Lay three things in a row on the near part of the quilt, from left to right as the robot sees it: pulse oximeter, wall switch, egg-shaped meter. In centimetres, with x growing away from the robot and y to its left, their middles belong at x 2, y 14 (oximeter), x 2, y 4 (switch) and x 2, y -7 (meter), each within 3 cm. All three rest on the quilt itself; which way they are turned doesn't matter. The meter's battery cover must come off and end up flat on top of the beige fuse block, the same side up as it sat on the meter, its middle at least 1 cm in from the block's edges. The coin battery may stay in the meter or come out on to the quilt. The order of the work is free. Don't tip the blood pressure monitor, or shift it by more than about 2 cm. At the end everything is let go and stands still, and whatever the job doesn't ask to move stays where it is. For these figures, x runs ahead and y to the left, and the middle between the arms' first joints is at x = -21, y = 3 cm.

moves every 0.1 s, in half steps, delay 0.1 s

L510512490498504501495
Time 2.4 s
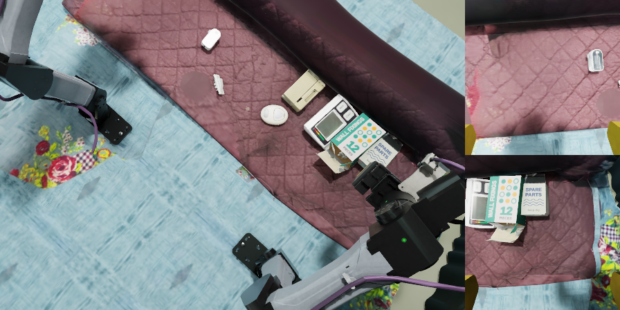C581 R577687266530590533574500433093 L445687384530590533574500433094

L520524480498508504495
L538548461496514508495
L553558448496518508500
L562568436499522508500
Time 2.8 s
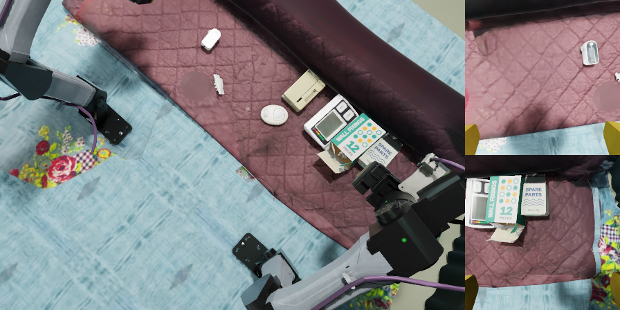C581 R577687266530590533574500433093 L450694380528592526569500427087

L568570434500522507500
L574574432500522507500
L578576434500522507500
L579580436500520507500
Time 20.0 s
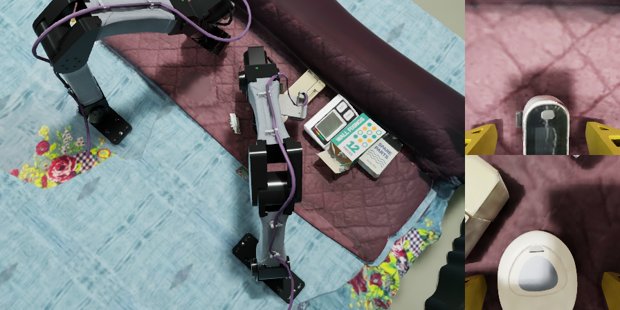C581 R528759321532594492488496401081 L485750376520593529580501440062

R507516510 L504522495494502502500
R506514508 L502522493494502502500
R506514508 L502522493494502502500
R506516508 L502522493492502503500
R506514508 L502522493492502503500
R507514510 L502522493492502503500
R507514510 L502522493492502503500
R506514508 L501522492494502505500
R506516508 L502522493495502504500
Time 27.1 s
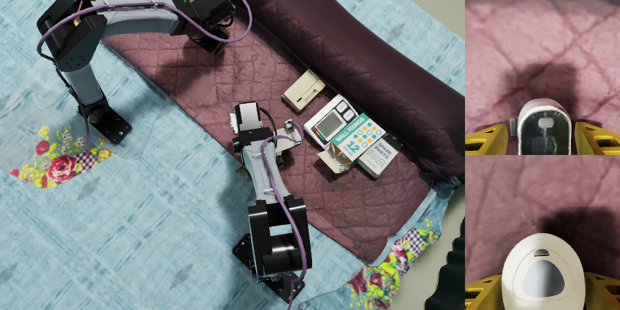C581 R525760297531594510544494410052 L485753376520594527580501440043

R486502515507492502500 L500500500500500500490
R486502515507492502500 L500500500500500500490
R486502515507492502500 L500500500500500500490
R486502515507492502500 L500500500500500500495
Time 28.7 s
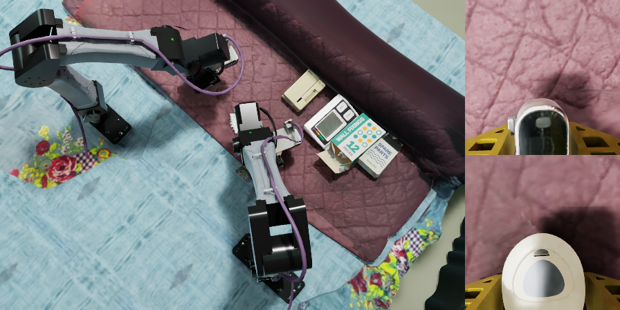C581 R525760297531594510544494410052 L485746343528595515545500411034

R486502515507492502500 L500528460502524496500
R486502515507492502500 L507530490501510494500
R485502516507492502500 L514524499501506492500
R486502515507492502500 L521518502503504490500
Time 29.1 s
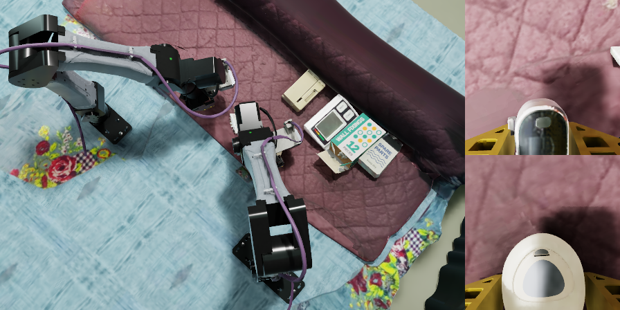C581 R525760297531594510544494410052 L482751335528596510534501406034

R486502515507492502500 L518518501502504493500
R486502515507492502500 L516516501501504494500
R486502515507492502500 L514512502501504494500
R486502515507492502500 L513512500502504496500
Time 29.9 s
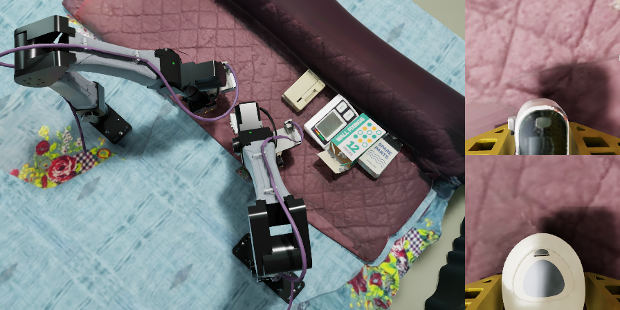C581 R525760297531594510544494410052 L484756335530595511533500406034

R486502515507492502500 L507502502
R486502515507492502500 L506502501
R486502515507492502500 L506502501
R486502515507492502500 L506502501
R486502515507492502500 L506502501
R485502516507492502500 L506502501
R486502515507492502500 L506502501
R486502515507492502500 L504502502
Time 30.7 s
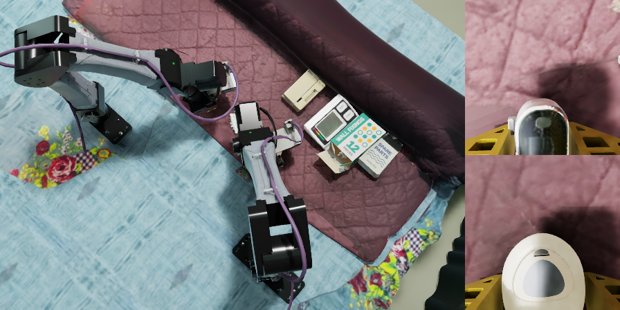C581 R525760297532594510544494410052 L484756335531595511533500405034

R486502515507492502500 L504502502
R486502515507492502500 L504502499
R486502515507492502500 L504502499
R486502515507492502500 L504502499
R486502515507492502500 L503504500
R486502515507492502500 L503502500
R486502515507492502500 L504502502
R486502515507492502500
R486502515507492502500
R486502515507492502500
R486502515507492502500
R486502515507492502500
R486502515507492502500
R486488515507492502514 L502492499500500500540
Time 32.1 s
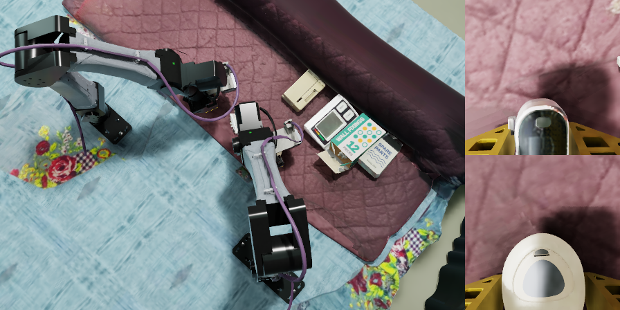C581 R525760297532594510544494410052 L484756335531594511532500405034

R486474515507492502514 L502482499500500500540
R486458515506492508510 L496462498499500498529
R486442515504492509500 L488444497500498497508
R488434514498492524500 L482416489
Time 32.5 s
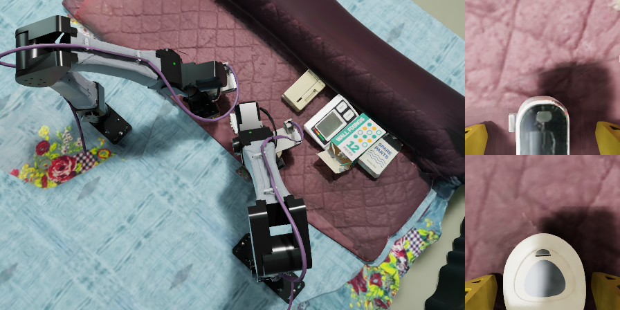C581 R525759297531595509545494411065 L484756335530595511532501405078

R491430514495494536500 L480388483503498490500
R496432511491496544500 L506400451508494474500
R492438503486494548500 L522428423514488462500
R484448499484490549500 L544464399523480450500
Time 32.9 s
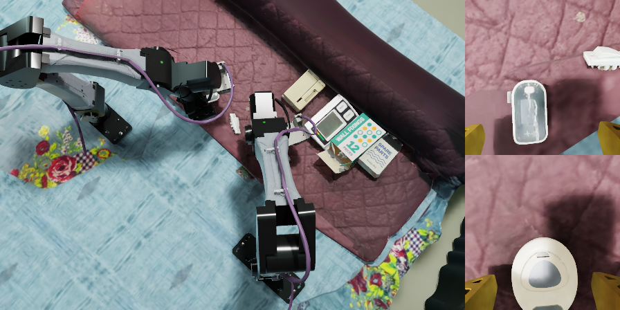C581 R527754298518598503543495410065 L484745329537592511528500404080

R482460496483488548500 L565486396526470438500
R478488494484488539500 L586490401528462424500
R477506492488488531500 L602490406526458415500
R476514498495490524500 L604480412523458410500
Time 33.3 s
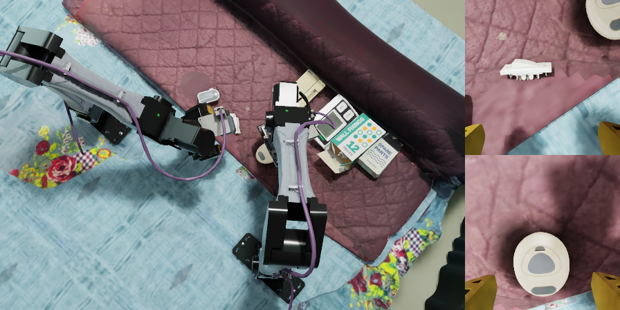C581 R528751298500600495544495410065 L491747306556580522527507404080

R479518506502492516500 L604466415520458407500
R482510506504494512500 L601462442510464417500
R486506508504494509500 L598466464503468428500
R487500512506494508500 L574472495498474447500
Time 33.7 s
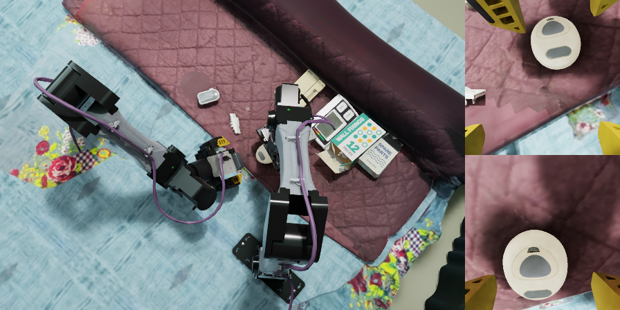C581 R526754296495599491546494411065 L502755291574557536537511408080

R488498514508494507500 L557480510496480461500
R488496514508496507500 L541470512496484471500
R488496514508496507500 L531464512498486477500
R488496514508496507500 L523464510500488483500
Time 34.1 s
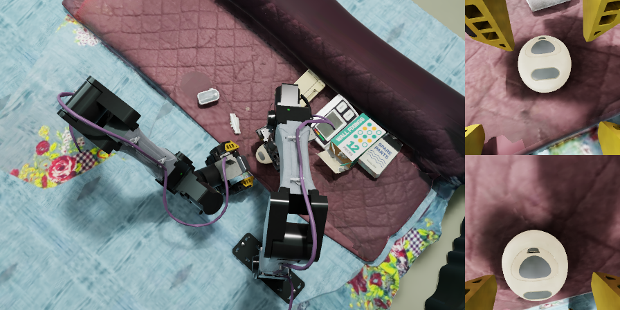C581 R526754296495599491546494411065 L509757290579547540543504410080

R488496514508496507500 L517468510499490486500
R488496514508496507500 L516472511500490487500
R488496514508496507500 L516472511502490489500
R488496514508496507500 L514474512502490489500
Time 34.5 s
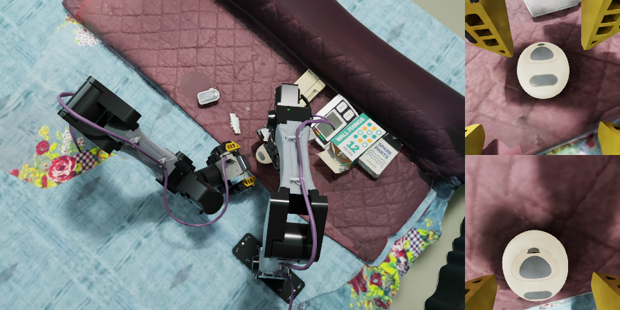C581 R526754296495599491546494411065 L509756290580546540544502410080

R490496510506496505500 L514474512503490490500
R493496508504496505500 L514474512503490490500
R495496504 L514474512503490490500
R495496504 L514474512503490490500
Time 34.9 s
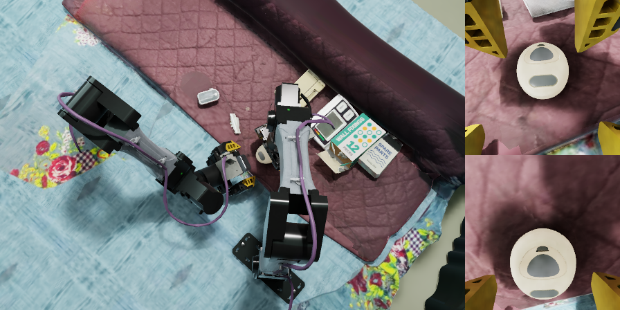C581 R525754297493599493547497412065 L509756290580546540544502410080

R498496504 L514474512503490490500
R498496504 L510478510503492490500
R498496504 L505486506502494493500
R498496504 L501492504
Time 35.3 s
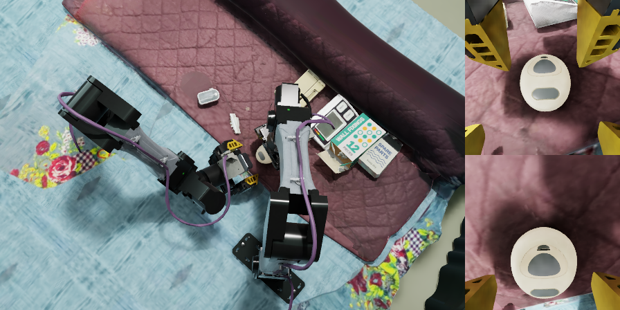C581 R525754297492599493547497412065 L511753291580542543547501412080

R498496504 L501496502
R500496503
R500496503
R500496503
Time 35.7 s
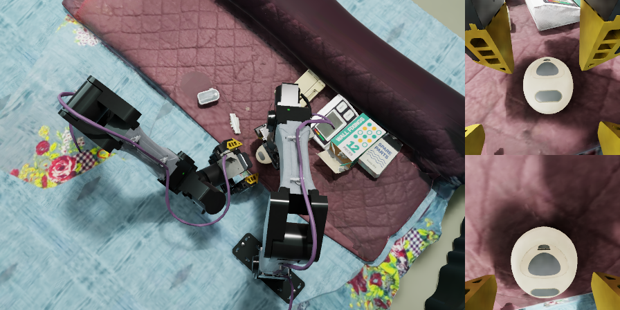C581 R525754297492599493548498412065 L511753291580542544547501412080

R500496503
R500496503
R500496503
R500496503
R500496503
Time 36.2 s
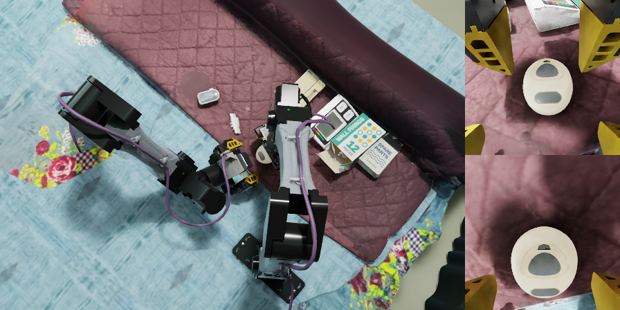C581 R525754297492599493548498412065 L511753291580541544548501412080

R500496503
R500496503503500500495
R500496503503500500495
R500496503503500500490
R500496503502500499490
R500496503502500499490
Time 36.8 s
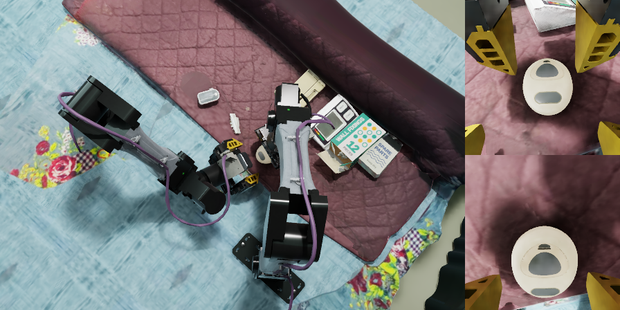C581 R525754297492599493548498412056 L511753291580541544548501412080

R500496503502500499490
R502496503502500499492
R502496503
R502496503
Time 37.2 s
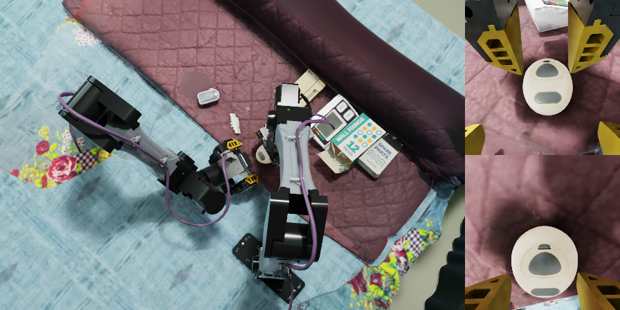C581 R525754297492599493548498412044 L511753291580541544548501412080

R501496502
R501496502
R504502502 L515504504
R510506503 L529506508
R507512502 L540510513
R507516502 L542512513
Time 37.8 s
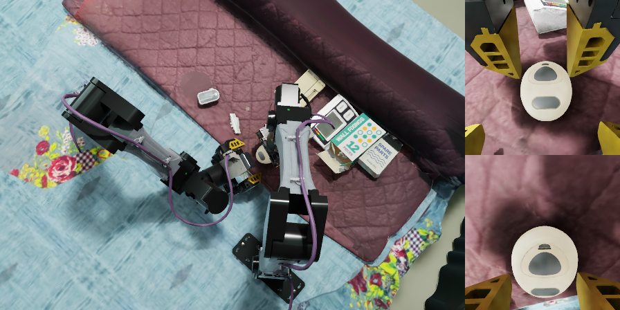C581 R525754297492599493548498412043 L513753292580540545549501413080

R507520500 L536516508
R508524497 L530518500497506502500
R507528492 L522518496495508504500
R506530491 L519518496495508504500
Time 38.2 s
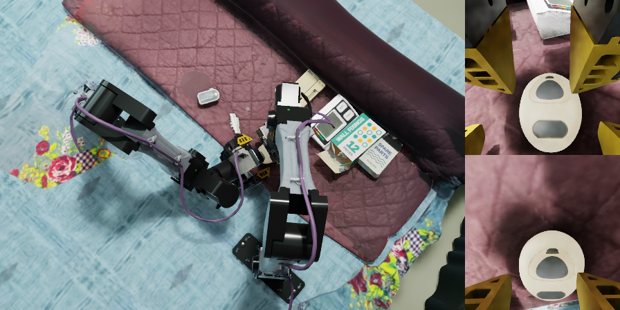C581 R525754299492600496549500413043 L518755295579540547551502414080

R505530486 L514516495495506504500
R506528485493500500500 L512518496497506502500
R505526484493500500500 L511518494496506501500
R505524484 L509518496496506501500
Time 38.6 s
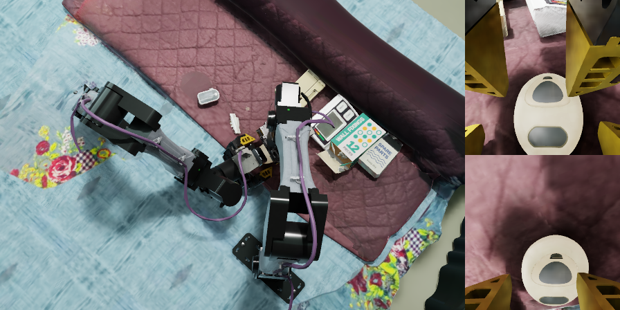C581 R525755300492600496549501413043 L520757296579540547550503414080

R505522484 L508512494494506502500
R505522484494502499500 L505508494495506504500
R505522484494502499500 L505508494495506504500
R505522484494502499500 L505508494495506504500
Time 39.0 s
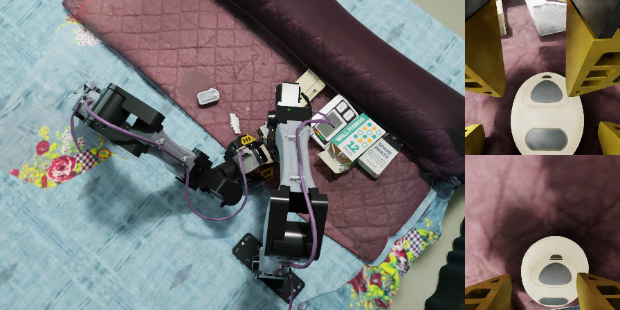C581 R525755300492600496549501413043 L521758296579539547550502414080

R505522484494502499500 L504510495495506504500
R505522484494502499500 L502510493495506504500
R505518486 L502508493495506504500
R503516488 L502508493495506504500
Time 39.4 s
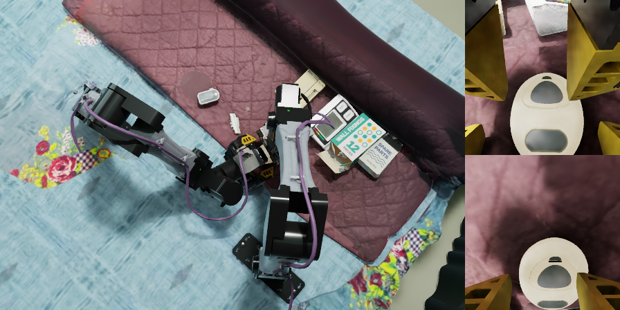C581 R525756299492600496549501413043 L521758296579539547550502414080

R503516488 L502510493495506504500
R503516488 L502508493497506502500
R503516488 L502508493498506504500
R503516488 L502508493497506502500
R503516488 L502508493495506504500
R503516488 L502508493495506504500
R503516488 L501510494496506505500
R503516488 L501510494496506505500
R503516488 L501508494495506504500
R503516488 L501508494495506504500
R503516488 L502510496496506505500
R503516488 L502510496498506504500
R503516488 L501508494498506504500
R503516488 L501508494497506502500
R503516488 L501508494495506504500
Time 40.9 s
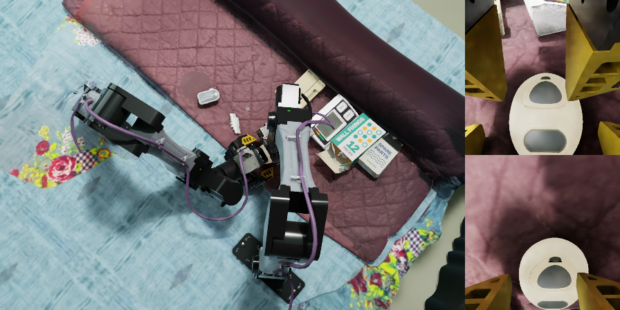C581 R525756299492600496549501413043 L521758296579540547550502413080

R503516488 L501508494495506504500
R503516488 L501510494496506505500
R503516488 L501510494496506505500
R503516488494502499511 L501510494495504504500
R503516488496502501511 L501510494495504504500
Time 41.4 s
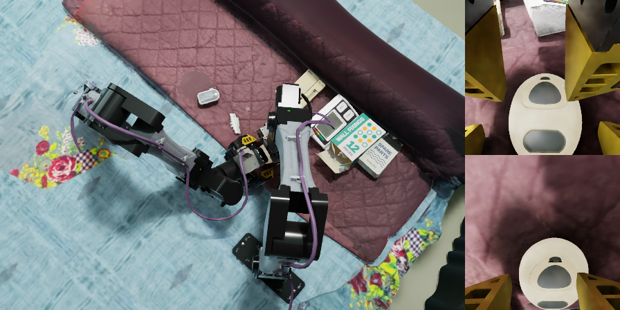C581 R525756300492600497549501413045 L521758296579539546550502413080

R504516485493502500507 L501510494495504504500
R507516480490502497500 L501510494495506504500
R507516480490502497500 L501510494496506505500
R507516480490502497500 L500508497498504504500
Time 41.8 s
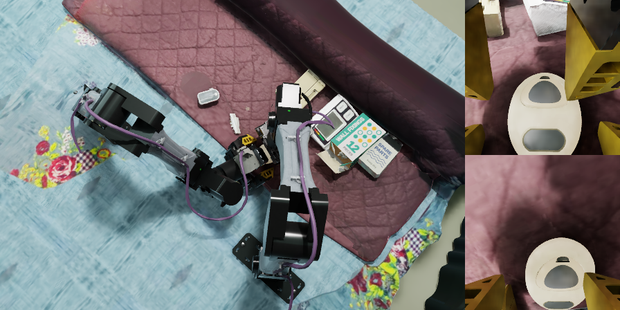C581 R525756300491600498549503413053 L521758296579540546549501413080

R507516480490502497500 L500508497
R507516480490502497500 L500508497
R507500480490502497500 L500508497
R507484480490502497500 L500508497
R507464480490502497500 L500508497
R507444480490502497500 L500508497
R507452482493500498500 L499506498
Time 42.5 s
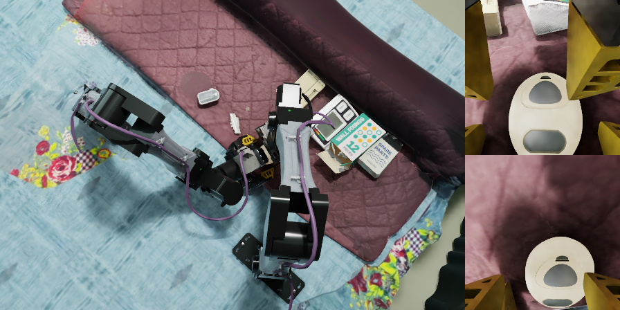C581 R525755299490599496549501413053 L521758295580540545549501413080

R506464491 L499506498
R505484494 L497506500
R506496495 L497506500
R506494495 L497506500
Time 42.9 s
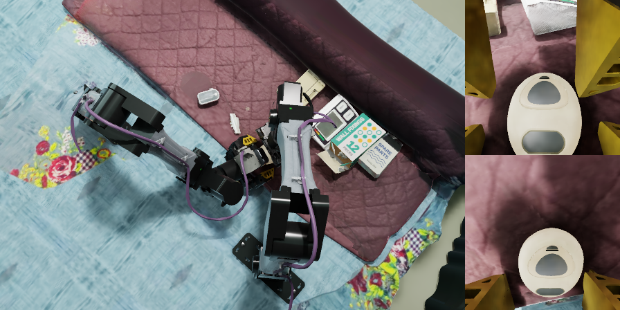C581 R525754298490599494548499412053 L521758295580540545549501413080

R505494496 L497506500
R504490499 L497506500
R506490501 L497506500
R506490501 L497506500
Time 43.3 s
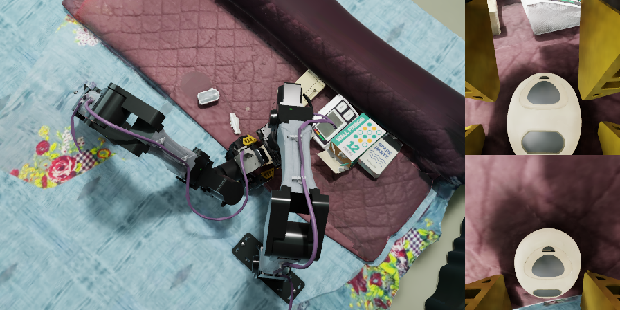C581 R525754297490599493548498412054 L521758295580540545549501413080

R506490501 L497506500
R506490501 L497506500
R506490501 L497506500
R506490501 L497506500
R504490502 L497506500
R504490502 L497504500
R504490502 L497504500
R503492500 L497506500
R503492500 L497506500
R503492500 L497506500
R503494500 L497504500
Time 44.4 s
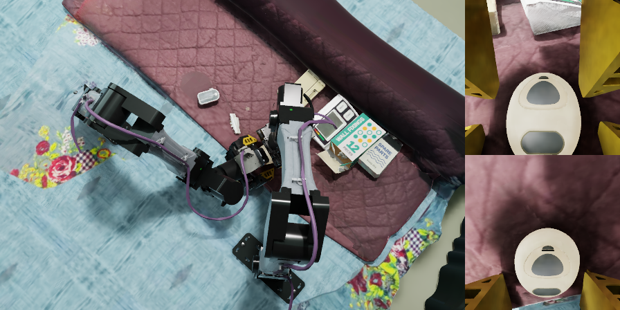C581 R525754298491599494549499413054 L522758295580541545549500413080

R503496500 L497504500
R503496500 L497504500
R503496500 L497504500
R503496500 L498504501
R503496500 L497504500
R500496500 L497504500
L497504502
L498504501
L498504501
